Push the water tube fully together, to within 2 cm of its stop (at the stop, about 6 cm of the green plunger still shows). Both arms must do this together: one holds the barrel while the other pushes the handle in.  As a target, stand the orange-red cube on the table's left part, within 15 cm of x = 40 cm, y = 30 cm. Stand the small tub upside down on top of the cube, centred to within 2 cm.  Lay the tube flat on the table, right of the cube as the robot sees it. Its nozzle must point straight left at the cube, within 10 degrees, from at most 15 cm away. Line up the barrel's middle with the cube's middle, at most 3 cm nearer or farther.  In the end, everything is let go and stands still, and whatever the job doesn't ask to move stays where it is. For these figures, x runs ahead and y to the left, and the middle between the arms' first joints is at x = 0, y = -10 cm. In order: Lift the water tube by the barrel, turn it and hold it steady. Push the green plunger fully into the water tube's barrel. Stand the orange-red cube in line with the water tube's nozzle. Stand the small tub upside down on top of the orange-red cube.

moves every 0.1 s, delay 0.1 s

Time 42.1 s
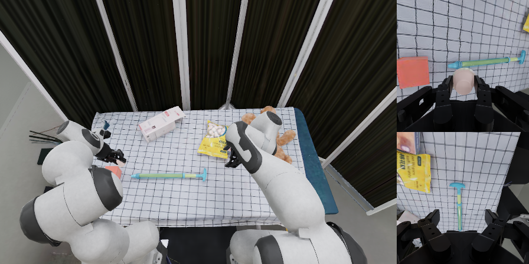C556 R528734371460592500501500400080e552634259 L396757377538592501592462501036e422634290

R532493490499500481500 L466509497500501519490
R533493490499500481500 L469511496500501519490
R532493491499501481500 L470513497500500519490
R524494492499501486500 L478520498500500514490
R514497494499501492500 L485522498500501508490
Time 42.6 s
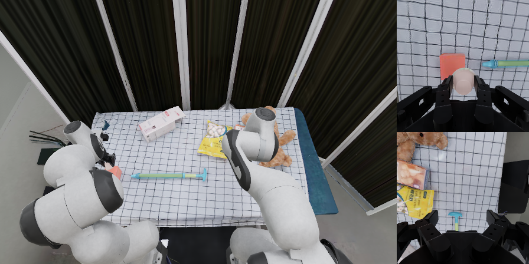C556 R545731367495600500501500400084e546637251 L379763375505600500600495501036e422634290

R509498497500501495500 L488522500500501504490
R508498497500500496500 L490516501500500503490
R504498498 L494508501
R502499498 L497508501
R502499499 L498509501
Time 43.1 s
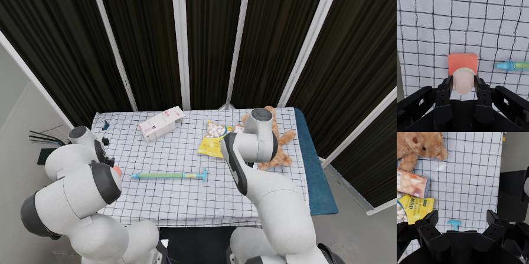C556 R547731367500600500501500400084e545637250 L376770375501600500600499501036e420635294

R502499499 L498511501
R502499499 L498510501
R501499499 L498509501
R501499499 L499509500
R501499499 L499509500
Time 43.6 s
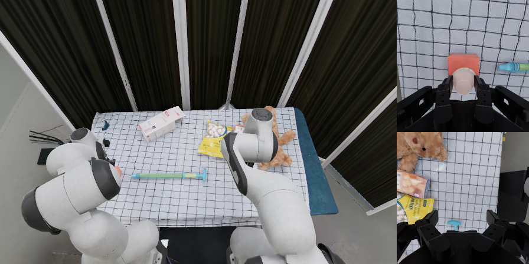C556 R548731367500600500501500400084e545637250 L375774375501600500600499501036e419636297

R501499499 L499506501
R501499499 L499503501
L499502501
hold
hold
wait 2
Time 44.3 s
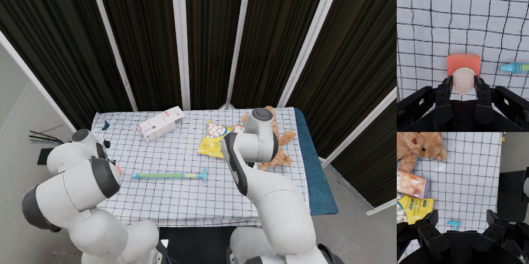C556 R548731366500600500501500400084e545637250 L375775375500600500600500501036e418636298

hold
hold
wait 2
L500504500
L500507500
L500509500
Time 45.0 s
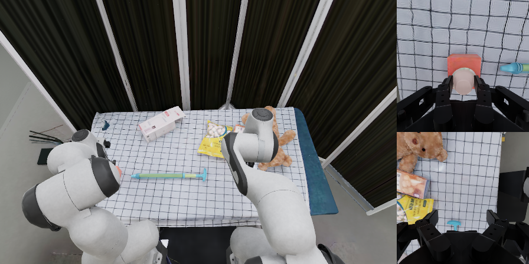C556 R548731366500600500501500400084e545637250 L375777375500600500600500501036e418637299

L500507500
L500505500
L500504500
L501504500
L501503500
